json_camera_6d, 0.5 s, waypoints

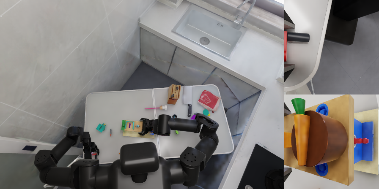R -14 248 1234, -52 26 81, -8 93 -35, 85. L -380 472 1263, 7 77 63, -96 22 -17, 62. Camera 1373, 0 -35 -93
{"right": {"position": [-0.014, 0.248, 1.234], "rotation": [0.850, 0.249, 0.465, -0.083, 0.934, -0.348], "gripper": 0.085}, "left": {"position": [-0.380, 0.472, 1.263], "rotation": [0.267, 0.598, -0.756, -0.961, 0.219, -0.166], "gripper": 0.062}}

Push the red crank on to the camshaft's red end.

{"right": {"position": [-0.004, 0.242, 1.217], "rotation": [0.849, 0.248, 0.467, -0.084, 0.935, -0.344], "gripper": 0.084}, "left": {"position": [-0.381, 0.472, 1.263], "rotation": [0.269, 0.595, -0.757, -0.961, 0.220, -0.169], "gripper": 0.041}}
